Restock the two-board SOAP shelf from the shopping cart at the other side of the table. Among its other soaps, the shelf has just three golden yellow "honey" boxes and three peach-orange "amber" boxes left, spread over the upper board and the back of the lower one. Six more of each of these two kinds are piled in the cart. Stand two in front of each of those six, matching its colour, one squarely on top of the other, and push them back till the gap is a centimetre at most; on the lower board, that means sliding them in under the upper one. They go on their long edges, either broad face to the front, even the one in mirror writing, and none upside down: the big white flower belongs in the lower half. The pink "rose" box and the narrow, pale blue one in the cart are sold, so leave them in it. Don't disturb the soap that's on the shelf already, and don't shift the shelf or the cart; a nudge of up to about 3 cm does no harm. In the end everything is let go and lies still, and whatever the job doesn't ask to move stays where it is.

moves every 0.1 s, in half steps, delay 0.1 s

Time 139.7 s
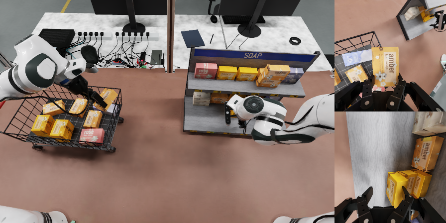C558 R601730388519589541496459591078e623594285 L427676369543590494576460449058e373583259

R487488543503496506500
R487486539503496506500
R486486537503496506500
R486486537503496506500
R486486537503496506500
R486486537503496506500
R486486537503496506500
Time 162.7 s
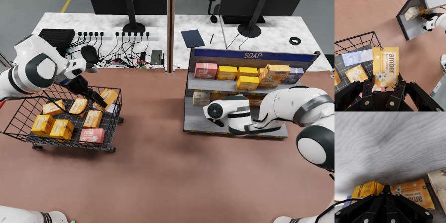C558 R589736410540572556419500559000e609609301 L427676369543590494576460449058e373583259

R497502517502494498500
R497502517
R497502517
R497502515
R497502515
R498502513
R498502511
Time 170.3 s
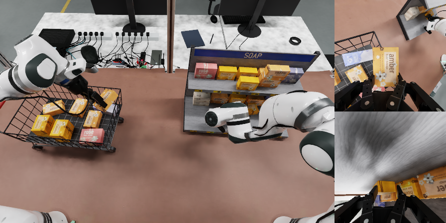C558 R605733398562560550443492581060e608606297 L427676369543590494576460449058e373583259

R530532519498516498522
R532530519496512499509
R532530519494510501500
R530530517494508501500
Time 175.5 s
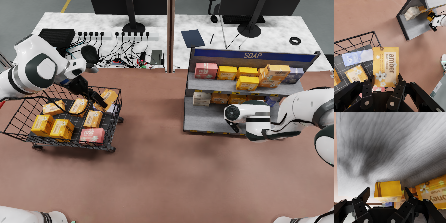C558 R623738394556574539447496585089e617602296 L427676369543590494576460449058e373583259

R499506506474498527500
R495506505478498522500
R493506505481500518500
R491506506488500510500
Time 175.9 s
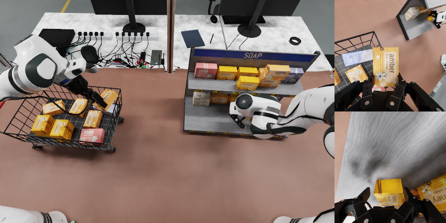C558 R625738394546584531446498584089e622601296 L427676369543590494576460449058e373583259

R489504508491500508500
R489504508493500505460
R491504508495502505460
R493504507495502505460
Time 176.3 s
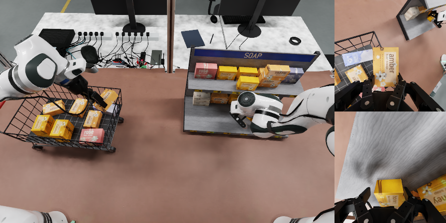C558 R624738394543585529446499584079e623600296 L427676369543590494576460449058e373583259

R494504509494502503460
R495504507494502503460
R495504507494502503460
R495504507494502503460
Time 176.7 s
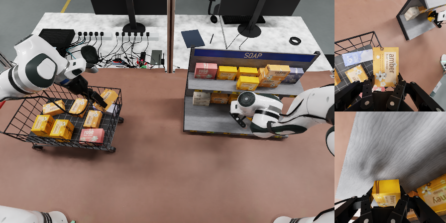C558 R624738394543585529445499584063e623600296 L427676369543590494576460449058e373583259

R495504507494502503490
R495504507494502503490
R495504507
R495506507
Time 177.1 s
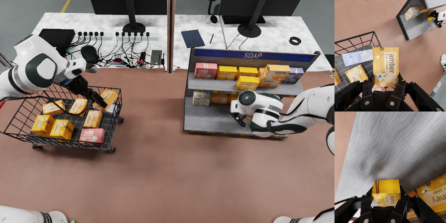C558 R624738394542586528446499584063e624600296 L427676369543590494576460449058e373583259

R497506507
R499506506
R501508506
R501508506
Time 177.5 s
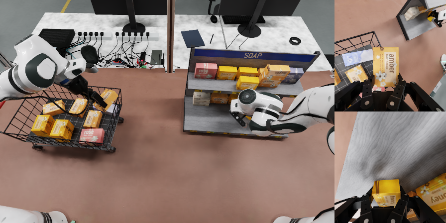C558 R623738394542587527446499584063e624600296 L427676369543590494576460449058e373583259

R501494494
R499482482
R492474465
R485466450
R482460434
R480458422
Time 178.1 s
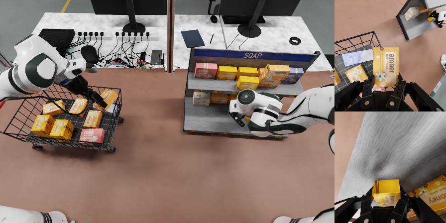C558 R621736392541587527445500584063e624599294 L427676369543590494576460449058e373583259

R479456416
R476456413
R477460417
R480464424
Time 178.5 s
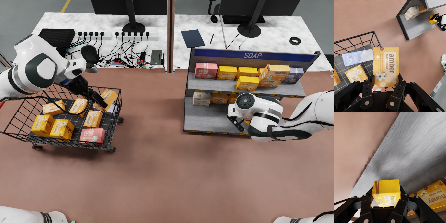C558 R616732383541587526444501583063e624595287 L427676369543590494576460449058e373583259

R486468435504506499490
R490472447504506499490
R494476454504506499490
R497478460504504499490
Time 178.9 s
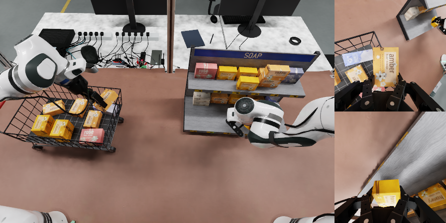C558 R613729375541587526444501583063e624592281 L427676369543590494576460449058e373583259

R498480464504504499490
R499480470504504499490
R497480472504506499490
R497480472504506499490
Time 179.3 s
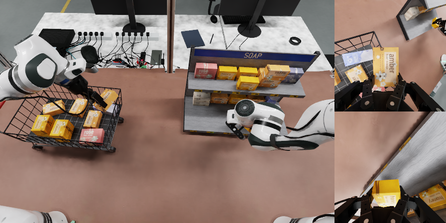C558 R612728372541587526444501583063e624590278 L427676369543590494576460449058e373583259

R497480470504506497490
R497482474504504497490
R500484478504504499490
R503486483504506499490
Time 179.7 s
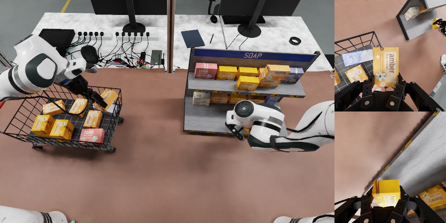C558 R611728370541587526444502583063e624590277 L427676369543590494576460449058e373583259

R505486485504506499490
R504486487506506499490
R504486487506504499490
R504486487506504499490
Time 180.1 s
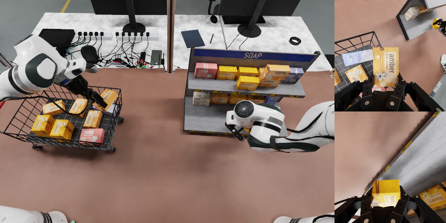C558 R611727370541587526445502583063e624590276 L427676369543590494576460449058e373583259

R504486487504504499490
R504486487506504499490
R504486487506504499490
R504486487506504499490
R504486489506504499490
R504486489506504499490
R504486491
R505488493
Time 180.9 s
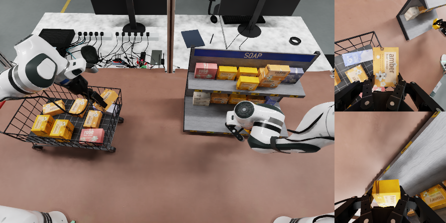C558 R611727369541587526445501584063e624589275 L427676369543590494576460449058e373583259

R505490493
R505492495
R506494497
R506496501
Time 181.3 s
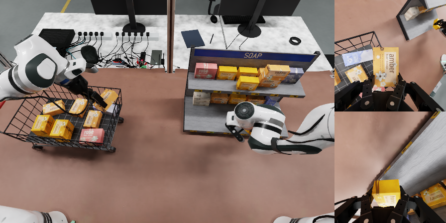C558 R611726368541587526446500584063e624589274 L427676369543590494576460449058e373583259

R507498503
R505498503
R503498504
R503498504
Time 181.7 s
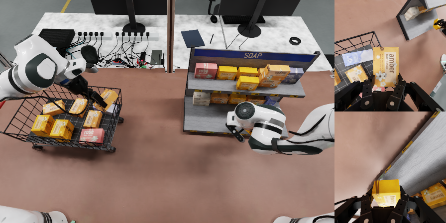C558 R611726368542587526447500585063e624589274 L427676369543590494576460449058e373583259

R503498504
R503498504
hold
hold
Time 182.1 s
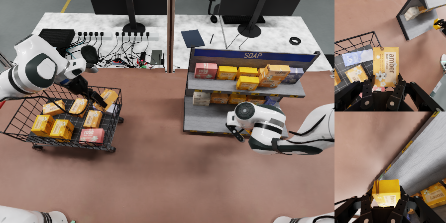C558 R611726368542587527447500584063e624589274 L427676369543590494576460449058e373583259

hold
hold
hold
R487500498498498500490
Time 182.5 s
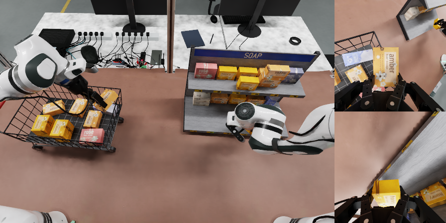C558 R611726368542587527446500584063e624589274 L427676369543590494576460449058e373583259

R475500496
R452500492498494500490
R435500489498492500490
R421500490498490500490
R415500491498490502490
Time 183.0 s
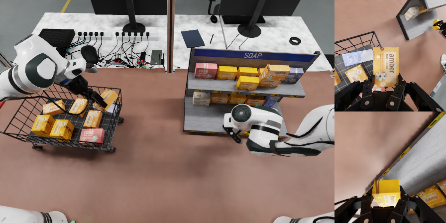C558 R606726367541586529443500582063e623589273 L427676369543590494576460449058e373583259

R411502494498492502490
R411504494496492503490
R411508494494494503490
R409512492494494503490
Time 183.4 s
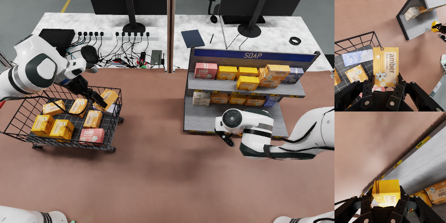C558 R594724365539586533437499578063e621589272 L427676369543590494576460449058e373583259

R407518492492494503490
R403522491491494504490
R403526491491494504490
R401528492491494504490
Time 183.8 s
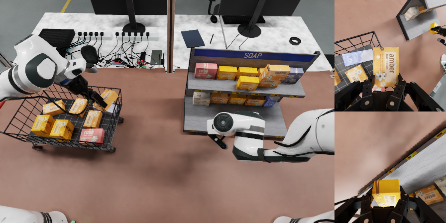C558 R583722363537585537432498574063e618589272 L427676369543590494576460449058e373583259

R401530492489496504490
R401530490489496504490
R401530490488496502490
R400530488488494502490
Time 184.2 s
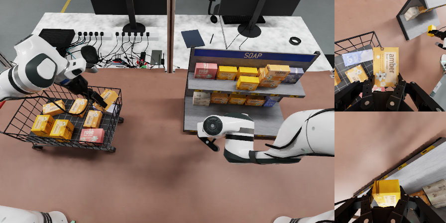C558 R571722361535586538428498570063e615590274 L427676369543590494576460449058e373583259

R400534486488494502490
R401536483489494504490
R403538481489496504490
R403538479491496504490
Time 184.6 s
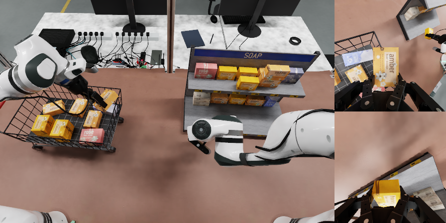C558 R559723359532586540424498565063e611592276 L427676369543590494576460449058e373583259

R402538477490496502490
R402540475490494502490
R402540475490494502490
R404542477490494502490
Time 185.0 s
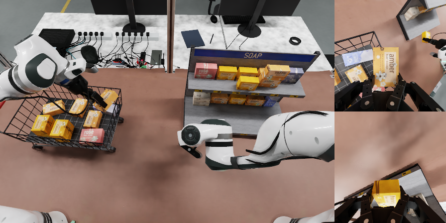C558 R547724356530586542421498561063e607595278 L427676369543590494576460449058e373583259

R406542476490494502490
R407544478492494501490
R405544479492494501490
R405544479492492501490
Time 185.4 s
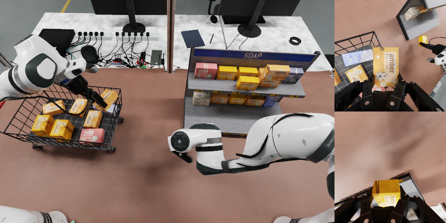C558 R536726352528586542418498557063e602598280 L427676369543590494576460449058e373583259

R405544479494492499490
R405542481494492499490
R405542481494492499490
R405544481494492499490
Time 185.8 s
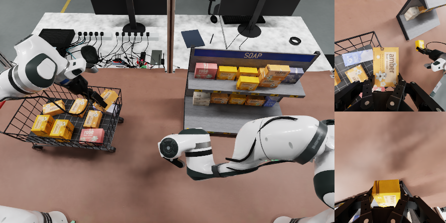C558 R525728347526586543415499553063e596601281 L427676369543590494576460449058e373583259

R405544481496490499490
R405544481496490499490
R405546481496490499490
R405546481494492499490
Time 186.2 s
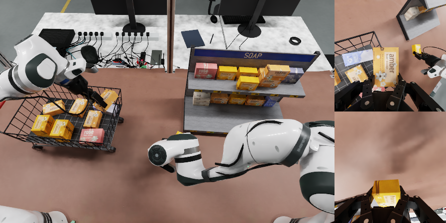C558 R513730344524586545412499548063e591606282 L427676369543590494576460449058e373583259

R405546481494492499490
R405546481494490499490
R407548482494490499490
R411550482494490499490
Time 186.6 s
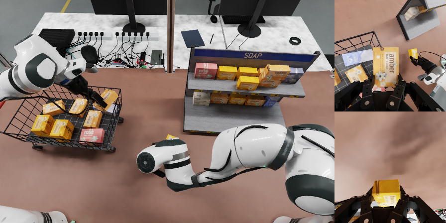C558 R501732340521586547410498543063e584611283 L427676369543590494576460449058e373583259

R422560484493490497490
R431568488493490497490
R450578495493494497490
R467584500491496497490
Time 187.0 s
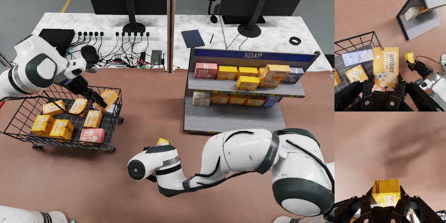C558 R492736337519585549408498539063e579616283 L427676369543590494576460449058e373583259

R481580506493498497490
R485574507493500497490
R483564507494500499490
R482556503494500501490
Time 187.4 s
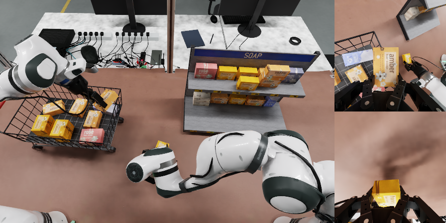C558 R491743337520585548408500538063e576621284 L427676369543590494576460449058e373583259

R482546501494500501490
R482540501494500503490
R482536501494500503525
R482536503494500503525
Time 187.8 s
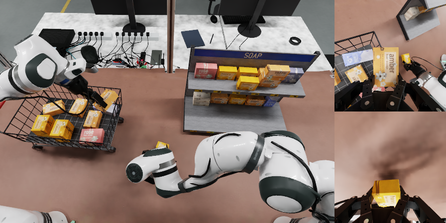C558 R491745337520585548407501538063e575623285 L427676369543590494576460449058e373583259

R484536501494500503525
R484536501494500503518
R486538501494502503505
R486538499494502501500
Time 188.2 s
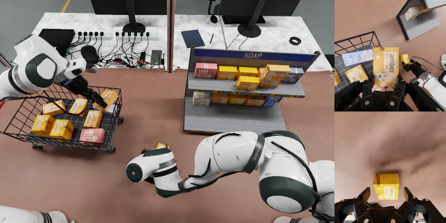C558 R490745337520585549407500538088e575623285 L427676369543590494576460449058e373583259

R486538499494502501500
R487540498492500501500
R487540498492502501500
R489540498492502501500
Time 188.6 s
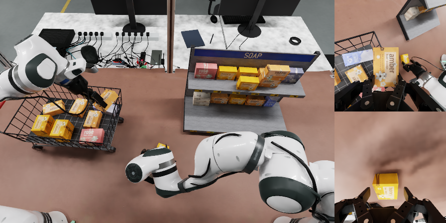C558 R490744337520585549407500538088e575623285 L427676369543590494576460449058e373583259

R489540498492502501500
R489540498492502501500
R489540498492502501500
R489540498492502501500
R486518488492500501500
R482490477494500501500
R486450466
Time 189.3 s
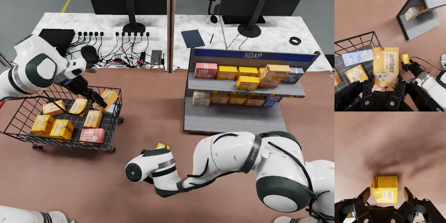C558 R489747337520586548408500538088e574625285 L427676369543590494576460449058e373583259

R492420455
R521400460
R547390467
R580384479495500495500
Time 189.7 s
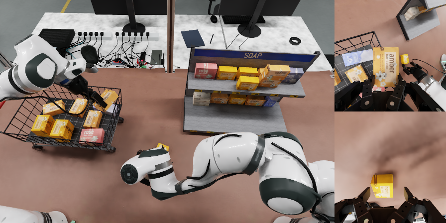C558 R485739334518586548408498538088e575622283 L427676369543590494576460449058e373583259

R603384485493500495500
R616390487493500495500
R618396487493500495500
R605412483493498495500
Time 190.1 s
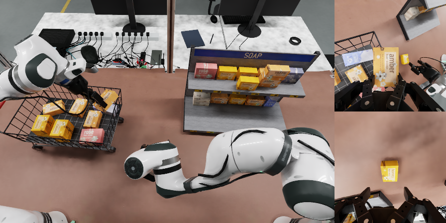C558 R493723335518586548408498539088e583610280 L427676369543590494576460449058e373583259

R592428479493498497500
R567456476493498497500
R548478475493498497500
R534494476493498497500
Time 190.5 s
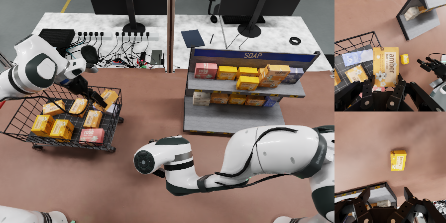C558 R502713336519585548408499539088e592602277 L427676369543590494576460449058e373583259

R526500477494498499500
R524500477494498499500
R523498480494498499500
R523496482494498499500
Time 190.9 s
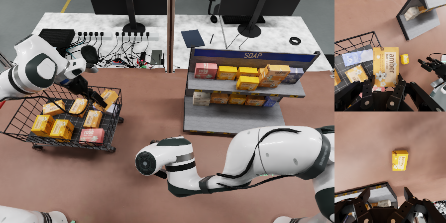C558 R503713335519585548408499539088e593601276 L427676369543590494576460449058e373583259

R521494482494498499500
R521494482494498499500
R521494482494498499500
R521494482494498499500
R521494482494498499500
R520494484
R516492489
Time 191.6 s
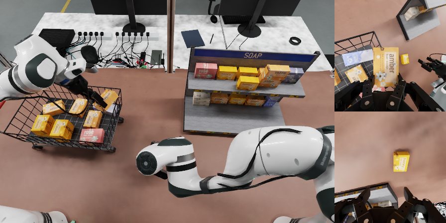C558 R504713334520586547408500538088e593601276 L427676369543590494576460449058e373583259

R511494494
R507496495
R504500497
hold
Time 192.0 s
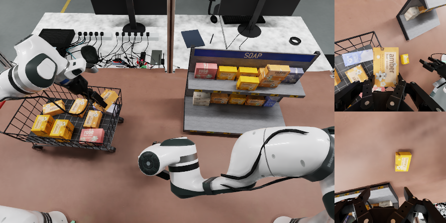C558 R506713333519586547407500538088e595599275 L427676369543590494576460449058e373583259

hold
hold
R502494487497508507479 L511498496500496498490
R502490479496514513479 L523496494499492496490
